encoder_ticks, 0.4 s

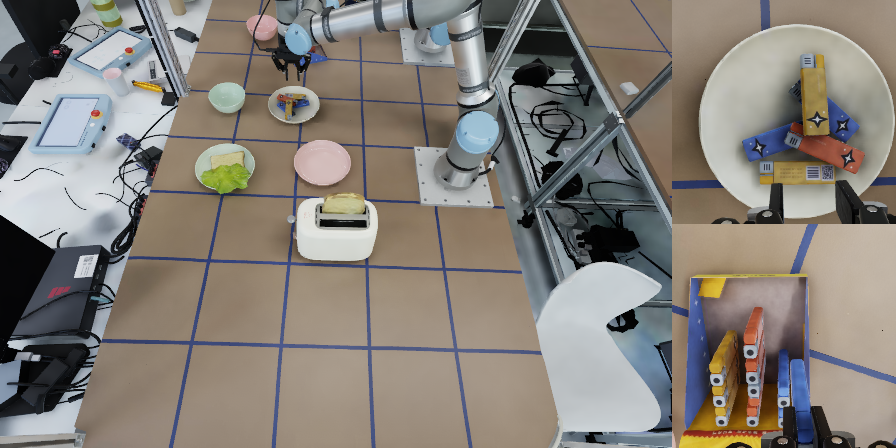R joints 89 -86 119 -137 -84 -201, 529 -226 165, 25 10 -96, -36 93 1, 12. L joints -109 -118 -87 -64 90 251, 584 35 124, 0 0 -100, 100 1 0, 38. Camera 456 1138 999, -4 -49 -87, -100 -1 5
3056,1064,3400,486,1093,-244,12,813,701,1064,1315,3077,4899,38

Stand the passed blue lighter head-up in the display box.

3044,1098,3422,433,1096,-255,0,859,686,1057,1309,3020,4952,38
